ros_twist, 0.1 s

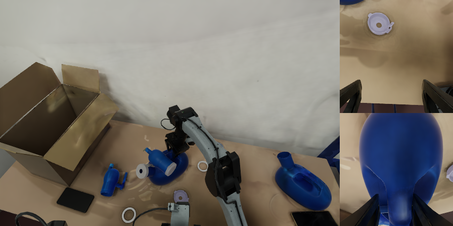R 400 -61 128, -9 26 -96, -85 -53 -7, 40. L 92 -97 157, 50 -21 -84, -8 -98 20, 75. Camera -42 -52 864, 69 0 -73, 0 -100 0

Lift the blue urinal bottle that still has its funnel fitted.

right_twist: {linear: {x: 0.000, y: 0.007, z: 0.005}, angular: {x: 0.00, y: 0.00, z: 0.00}}
right_gripper: {position: 0.040}
left_twist: {linear: {x: 0.000, y: 0.000, z: 0.000}, angular: {x: 0.00, y: 0.00, z: 0.00}}
left_gripper: {position: 0.075}
